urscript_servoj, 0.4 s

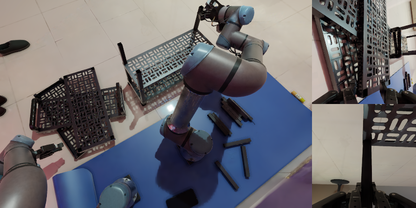R joints 28 -73 99 -152 -39 -45, 610 -650 346, 86 3 -50, -3 100 1, 22. L joints 122 -73 112 -96 -135 232, 369 403 123, 3 -81 -59, -9 -59 80, 48. Camera -2 24 1003, 34 -20 -92, -51 -86 0
servoj([0.4843, -1.2765, 1.7228, -2.6511, -0.6864, -0.7862]) # right
rq_move(192) # right
servoj([2.1344, -1.2662, 1.9593, -1.6704, -2.3505, 4.0467]) # left
rq_move(115) # left

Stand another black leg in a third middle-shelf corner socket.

servoj([0.4843, -1.2730, 1.7285, -2.6623, -0.6861, -0.7862]) # right
rq_move(122) # right
rq_move(113) # left
